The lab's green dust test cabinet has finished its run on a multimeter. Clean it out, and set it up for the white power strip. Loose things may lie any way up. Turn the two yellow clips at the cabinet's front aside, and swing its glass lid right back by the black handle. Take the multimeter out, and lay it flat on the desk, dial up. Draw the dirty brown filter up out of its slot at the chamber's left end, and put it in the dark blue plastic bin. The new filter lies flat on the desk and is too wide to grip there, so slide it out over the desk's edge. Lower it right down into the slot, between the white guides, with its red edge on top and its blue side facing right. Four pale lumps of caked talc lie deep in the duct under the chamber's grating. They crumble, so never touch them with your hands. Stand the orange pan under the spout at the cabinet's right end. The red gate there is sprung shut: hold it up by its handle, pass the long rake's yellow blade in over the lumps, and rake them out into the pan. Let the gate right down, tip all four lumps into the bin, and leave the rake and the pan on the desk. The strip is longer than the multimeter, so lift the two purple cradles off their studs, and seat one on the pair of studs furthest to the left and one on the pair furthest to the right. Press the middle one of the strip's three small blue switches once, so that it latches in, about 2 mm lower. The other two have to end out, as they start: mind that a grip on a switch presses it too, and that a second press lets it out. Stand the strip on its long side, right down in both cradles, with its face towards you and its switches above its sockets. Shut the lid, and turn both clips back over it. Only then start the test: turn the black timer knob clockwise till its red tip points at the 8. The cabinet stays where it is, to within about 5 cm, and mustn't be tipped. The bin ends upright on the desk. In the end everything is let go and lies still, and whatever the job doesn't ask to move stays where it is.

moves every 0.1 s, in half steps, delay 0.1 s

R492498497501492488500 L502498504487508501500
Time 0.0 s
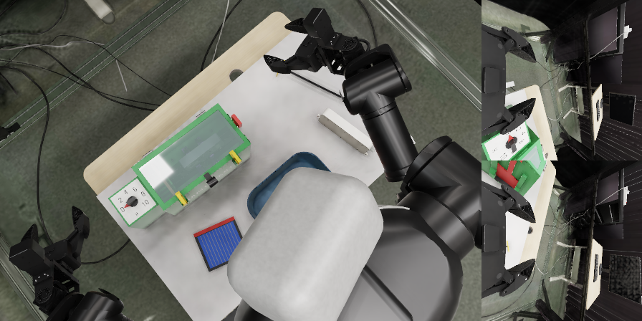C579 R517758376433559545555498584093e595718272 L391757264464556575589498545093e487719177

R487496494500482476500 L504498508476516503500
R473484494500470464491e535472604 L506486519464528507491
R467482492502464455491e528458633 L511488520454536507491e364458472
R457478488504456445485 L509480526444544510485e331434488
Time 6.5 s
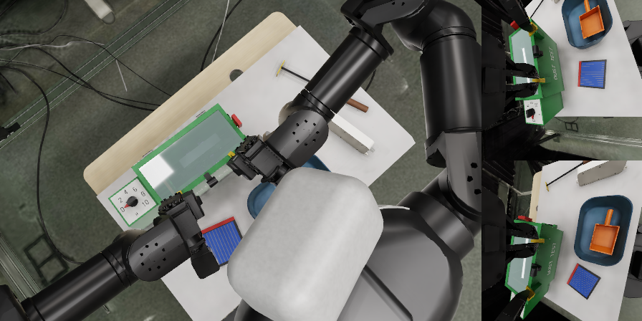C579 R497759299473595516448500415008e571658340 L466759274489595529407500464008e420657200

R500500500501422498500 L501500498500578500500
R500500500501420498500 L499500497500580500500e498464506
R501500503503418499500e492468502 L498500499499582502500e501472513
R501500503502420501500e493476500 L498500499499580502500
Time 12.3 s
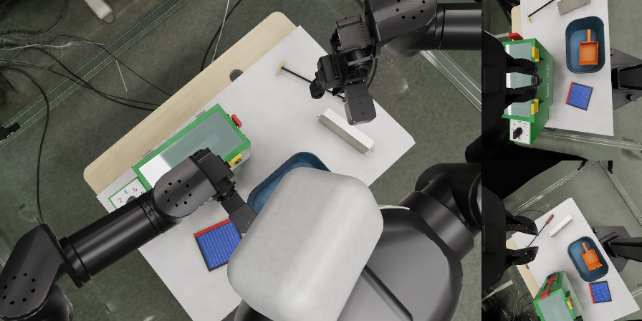C579 R550740334500600500402500478030e628648322 L484759284494600507423500436024e429665222

hold
hold
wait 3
L494468508505500503490
L489436517510500507490
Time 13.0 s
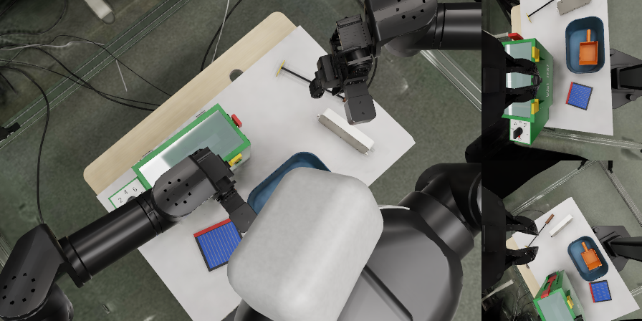C579 R549740334500600499402500478030e628648322 L484758284494600507423500436024e429664222

L475410534515500510490
L464398546517500511490
L451400561517498514490
L443408573519498515490e494464498
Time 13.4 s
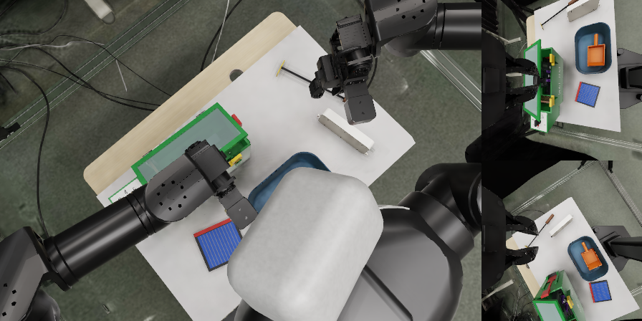C579 R549740334500600499402500478030e628648322 L477738291486598516423499436024e427655222

L434426583520500514490e497474501
L429440590518500512490
L422460597518498512490
L420478596518498512490
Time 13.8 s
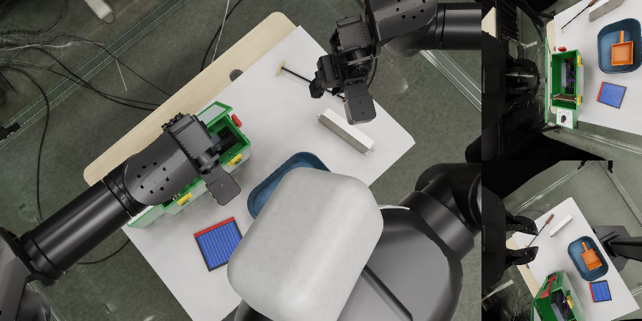C579 R549740334500600499402500478030e628648322 L465727306477594527423499437024e427650223

L431498583515498510490
L439510572512498511490
L450516558510500510490
L460518548508500506490e510520514
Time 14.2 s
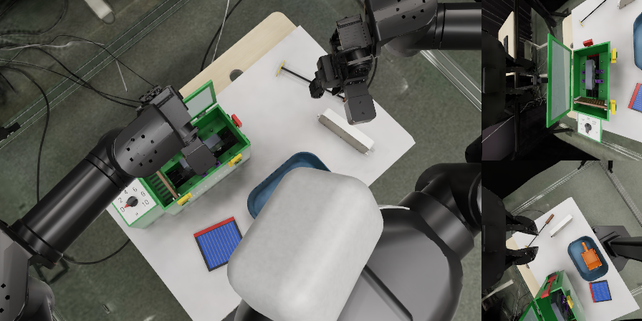C579 R549740334500600499402500478030e628648322 L452726323470588536423500436024e428648227

L477512526e505518506
L492504509
hold
hold
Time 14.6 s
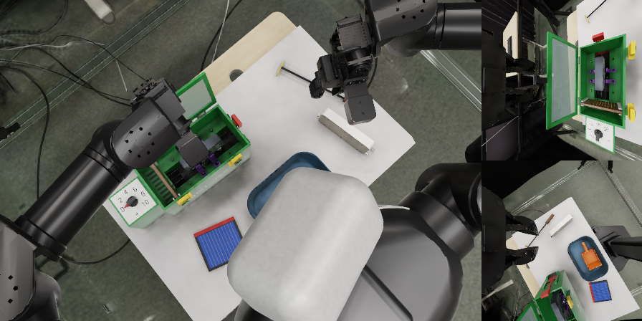C579 R549740334500600499402500478030e628648322 L448728327468587538423500436024e430651228

hold
R500522478498514496500 L499500502502498501521
R502544458497530493500 L499500502502500501521
R510574422491542489500 L511474483498500499516
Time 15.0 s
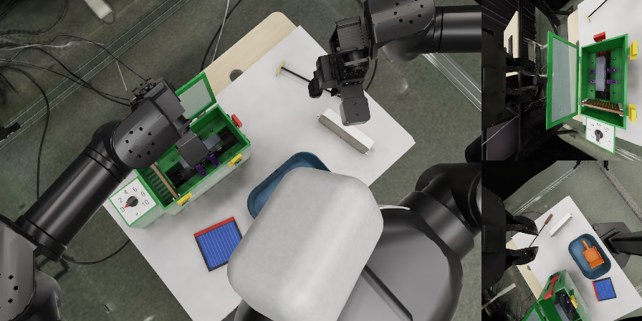C579 R549743333501600500401501488030e627648323 L447728327468586539424500436031e429650228

R513590407487552487500 L522448464495500497507
R517600393484558484505 L518446428479502481496
R517602390484560484505 L509462392462502467495
R518602389483558486500 L493510401462500467491
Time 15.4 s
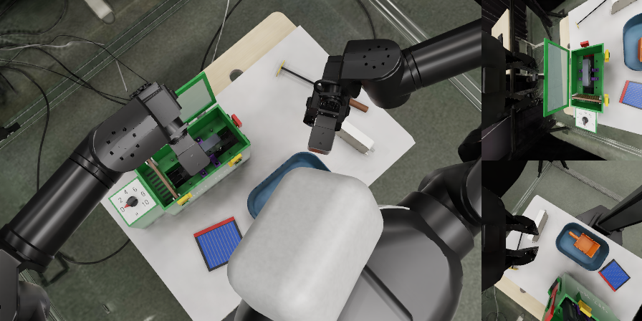C579 R550761317506599491405509530032e618651329 L452721315478594527423500436041e427647224

R516600392482558488500e436568522 L489560420465498469493
R512592404482556490500e462578503 L494606428463498472494
R509588409483554493500 L492624437465498473500e515570517
R507566432486540495500 L498624443466500475500e524576526
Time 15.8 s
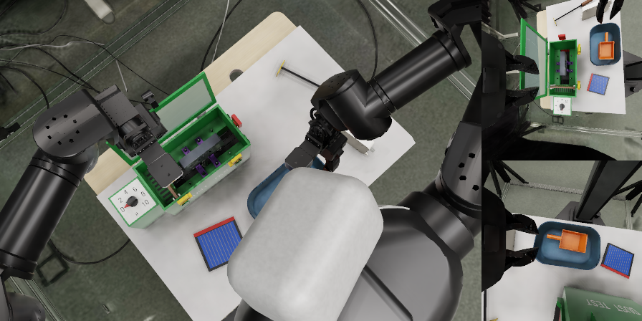C579 R552780297505597476427520566035e606662334 L451733299499600502423500436033e426650221

R507550451491528496500 L503620446468498476500
R503526475497516498500 L503592461476498481500
R501508488 L499572466482500488500
L500536483492500494500
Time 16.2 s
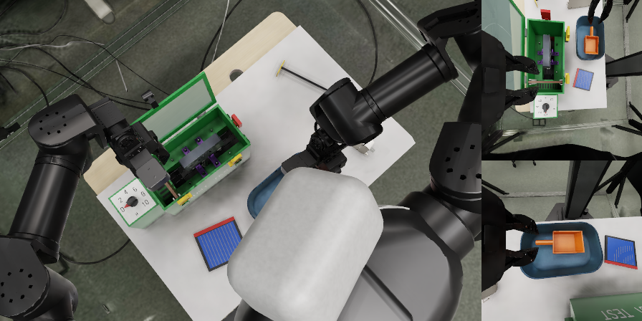C579 R553789289503596471441525577035e604669332 L451754289515597483423500436032e431662227

L500516493
hold
hold
hold
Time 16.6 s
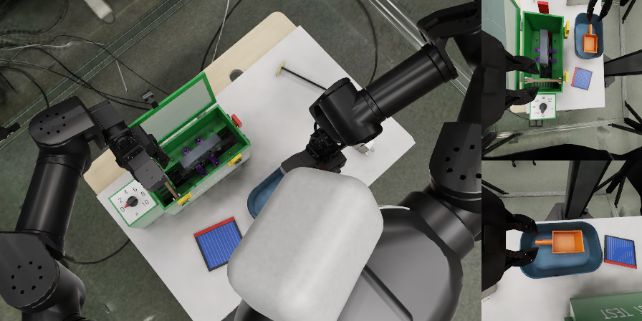C579 R553789289503596471441525577035e604670332 L451757288516597481423500436032e433664229

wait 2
R499524494496498502500
R498550489495498504500
R509558484
R509552480
R505530486498498499472
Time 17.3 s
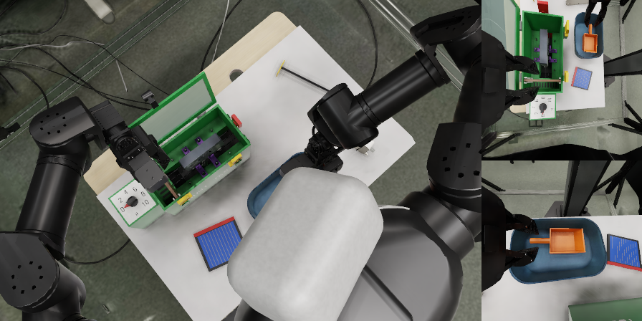C579 R552798287501595469440526576035e602673331 L451757288516597480423500436032e433665229

R505510493498498499472
R503502499500500500480
R501500498500500500489
R501500498500500500489
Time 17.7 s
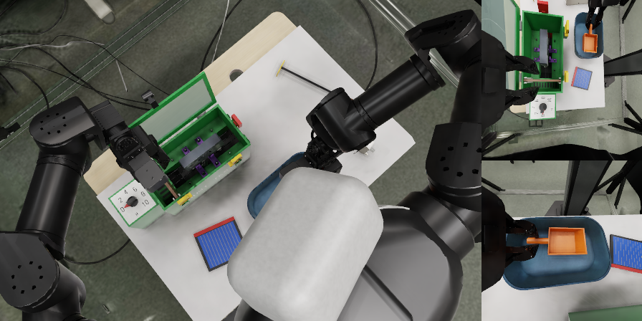C579 R553800286502595468440526575018e600675331 L451757288516597480423500436032e433665229

R501500498500500500489
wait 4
R501466498
R501432498
R493404510
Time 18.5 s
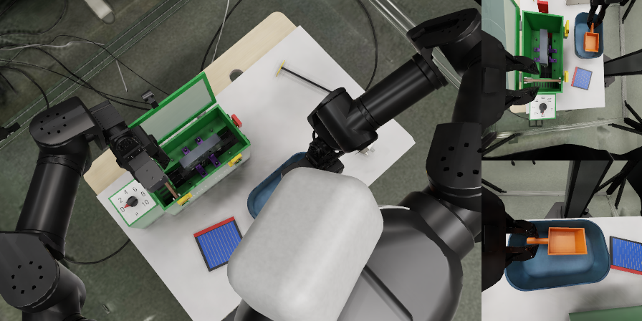C579 R554794285503595468440527575018e603672331 L451757288516597480423500436032e433665229

R488394521
R484386548
R484382569
R482382587503500507490e565438479
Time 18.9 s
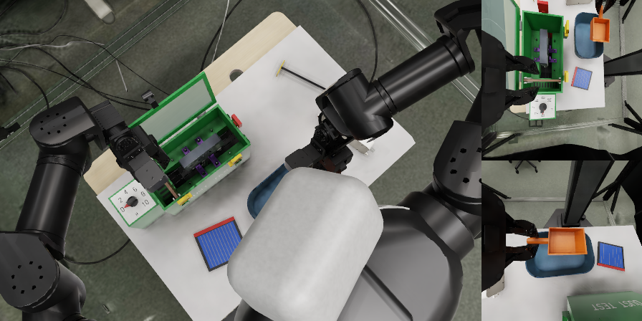C579 R554775290503594467440529575018e610662331 L451757288516597480423500436032e433665229

R481380584503500507490e562446472
R478402596504502505490
R471422613504500505490
R465494619
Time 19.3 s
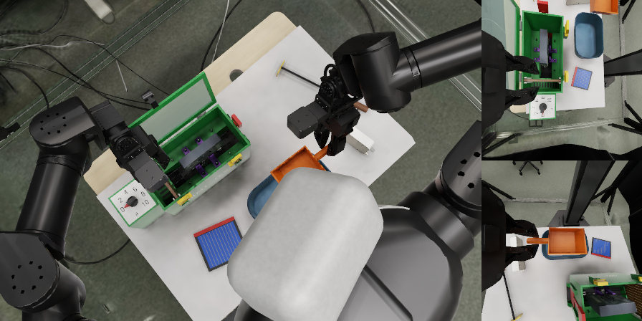C579 R552753307502594466439528574018e619653328 L451757288516597480423500436032e433665229

R461556614
R469594595
R473604586
R474608584500500500490
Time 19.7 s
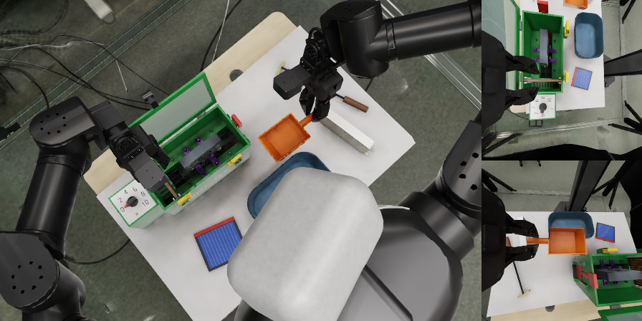C579 R543764328500595468438525574018e611656332 L451757288516597480423500436032e433665229

R473608586e429566512
R477604583e426572505
R472600576
R481578562
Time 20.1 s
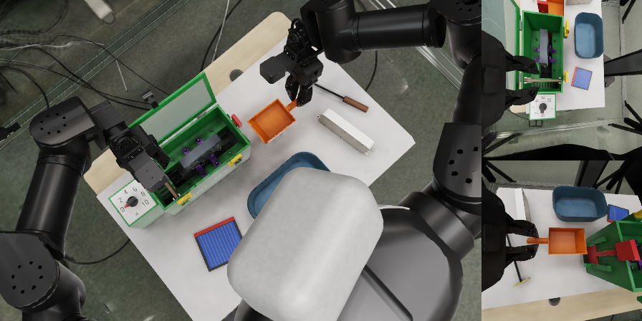C579 R537786345499595468437525574018e596668335 L451757288516597480423500436032e433665229

R488556550
R494528527
R498508511
hold
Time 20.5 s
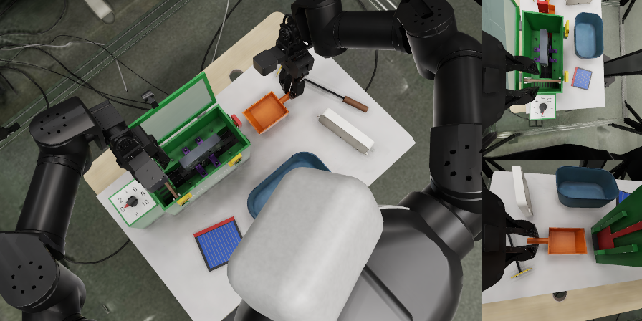C579 R534796353500595468438525575018e585676334 L451757288516597480423500436032e433665229

hold
R497496501
R497496501
R497498501
hold
R492514497503500502490
R486530493507500505490
R483534486
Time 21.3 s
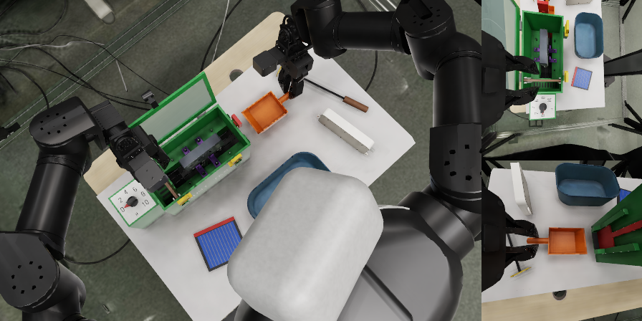C579 R533797352498595470438523575018e585677334 L451757288516597480423500436032e433665229

R482528483
R475514480
R471506475
R465502469
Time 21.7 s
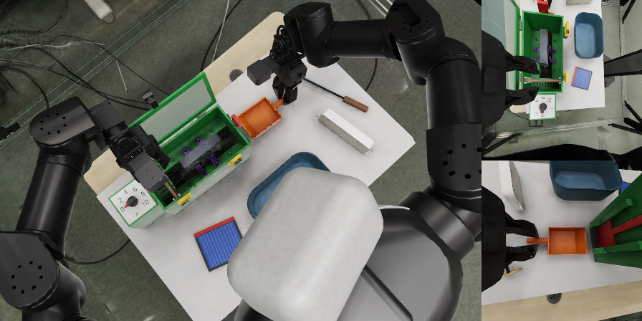C579 R529802349498596471438522576018e582679333 L451757288516597480423500436032e433665229

R464502468
R476500479
R478500480
R479498481497496505490
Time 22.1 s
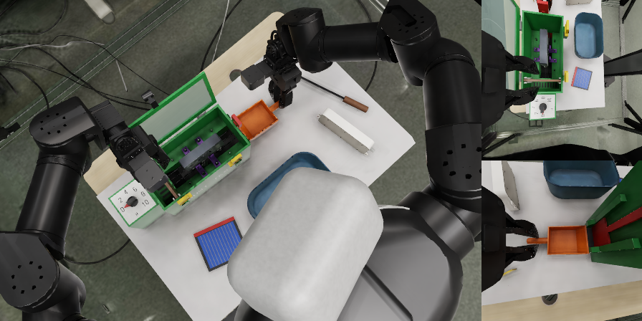C579 R527802348499596472439522577018e580680332 L451757288516597480423500436032e433665229

R479498481497496505490
R479498481497496505490
R480498479497496505490
R480498479497496505490
R480498479497496505490
R480498479
R480498479
R480498479
R480498479
R480498479
R497492493501496498490
R512488508506496492490
R510488510510498485490
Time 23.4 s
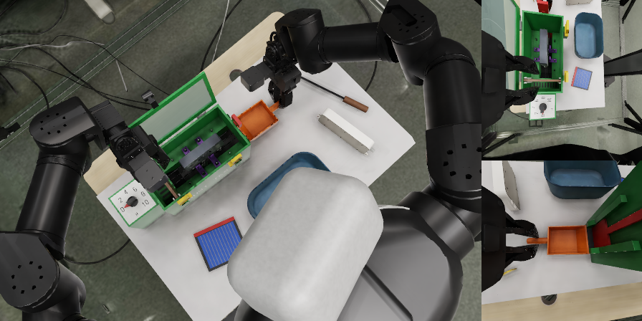C579 R527802347501596473438521576018e580680333 L451757288516597480423500436032e433665229

R507492512517498482490
R489494495508496491490
R480496486
R485498490
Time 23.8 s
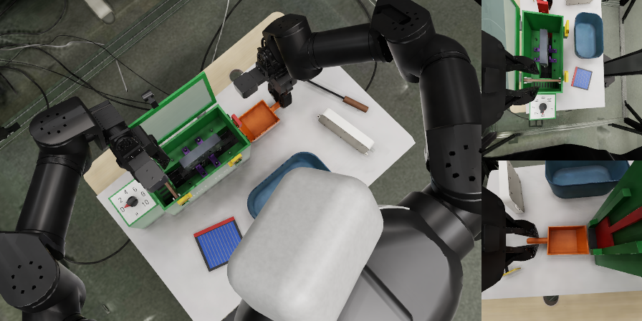C579 R528801348510598480439521577018e578679333 L451757288516597480423500436032e433665229

R483498489
R481498489
R481498489
R486498495
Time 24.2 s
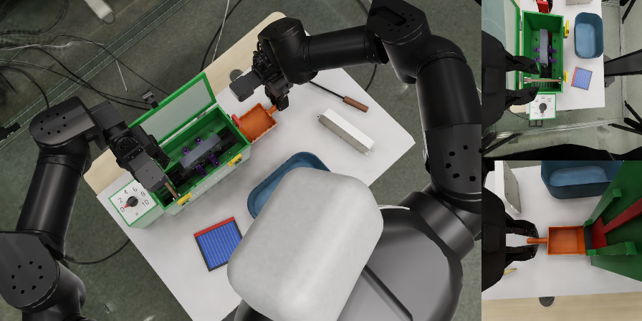C579 R525801345510598480439522577018e576679333 L451757288516597480423500436032e433665229

R491496499
R496496502
R496496502
R497496505
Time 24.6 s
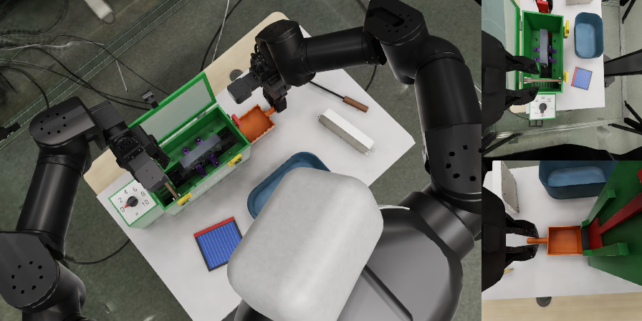C579 R525801344510597480439522576018e575679333 L451757288516597480423500436032e433665229

R497496505
R497496505
R497496505
R497496505
R497496505
R498498503
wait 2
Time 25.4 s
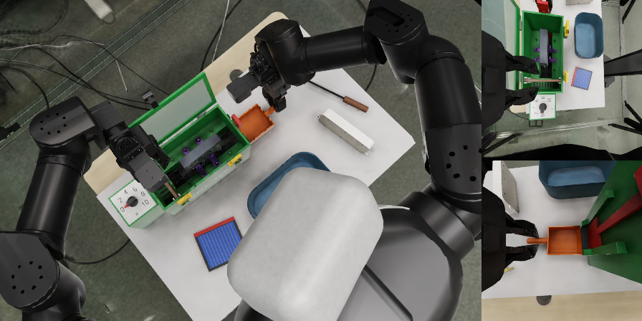C579 R524800345510598480439522576018e575679333 L451757288516597480423500436032e433665229

hold
L504516498
L506532495
L507540490
L507542490
L506540492
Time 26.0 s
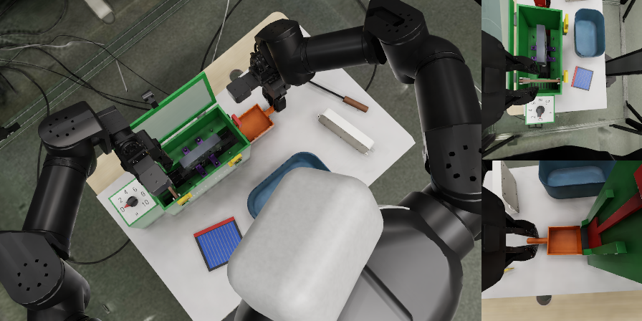C579 R524800345510598480439521576018e575679333 L452763287516597481423500437032e434667229

L506536492
L502520494498500499467
L499506497498500499467
L499500502500498500477
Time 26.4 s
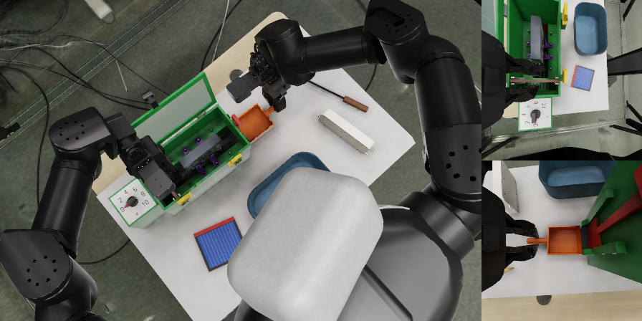C579 R524800345510598480439521576018e575679333 L453769285516597480422500437015e435670229

L499500502500498500494
L500500500500500500494
L500500500500500500494
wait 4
R500500500500500500514 L500468500
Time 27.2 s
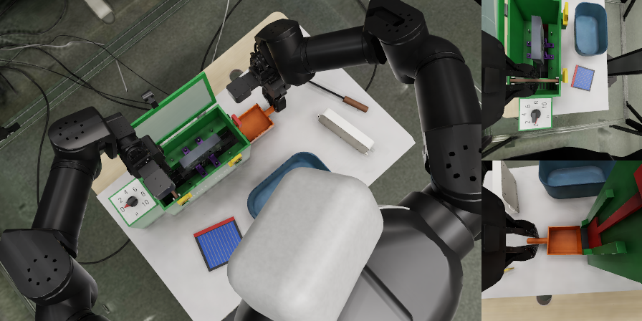C579 R524800345510598480439521576018e575679333 L453769285516597480423500437007e435670229

R500500500500500500512 L500438500
R498466506500500500510 L501412503
R495434511 L501404503
R508404503500492507500 L499398504
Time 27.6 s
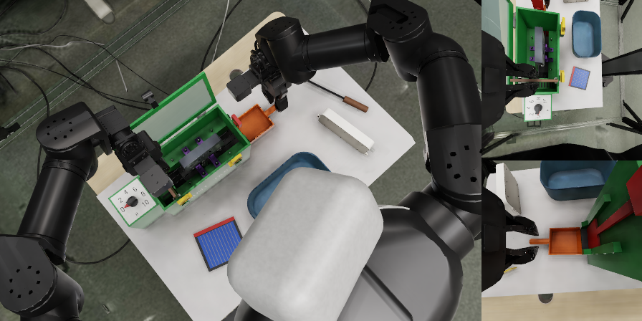C579 R524796346510598480440522577028e578676334 L453756285516596479423499436007e431664226

R522392489499484512500 L498398503
R547386477499478516500 L503400502504500498493e478462475
R559386467498474521500 L511402502505498496493e481462475
R568386461496472519500 L553418500513498487494
